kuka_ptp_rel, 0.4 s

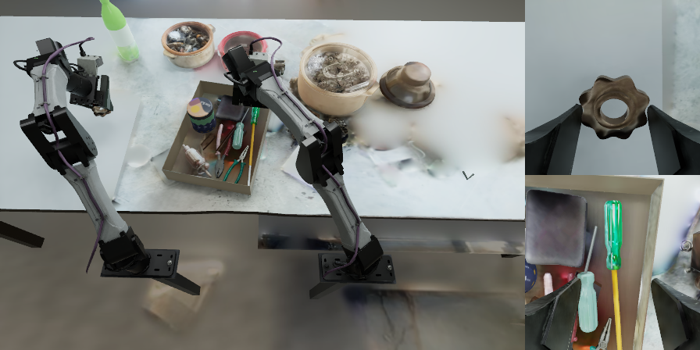R joints 37 144 146 -59 25 36, 496 -3 125, 65 -5 -76, -10 -99 -3, 72. L joints 26 138 134 -61 16 30, 496 518 96, 47 -7 -88, -13 -99 1, 65. Camera -150 -46 845, 46 1 -89, 2 -100 0

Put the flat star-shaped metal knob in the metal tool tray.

R: PTP_REL {A1 -0.27, A2 -11.89, A3 -16.91, A4 2.60, A5 -1.39, A6 0.96}
R: GRIP(87.0)
L: PTP_REL {A1 -4.22, A2 -8.34, A3 -10.35, A4 3.38, A5 -1.29, A6 -3.00}
L: GRIP(24.9)
